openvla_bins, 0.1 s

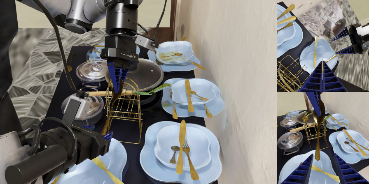R -94 98 666, 39 -19 90, 90 27 -33, 51. L -55 -6 712, -1 99 -10, -63 -8 -77, 4. Camera 692, 0 -78 -62

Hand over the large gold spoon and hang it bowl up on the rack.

126 129 129 128 128 128 128 125 129 129 135 138 126 0
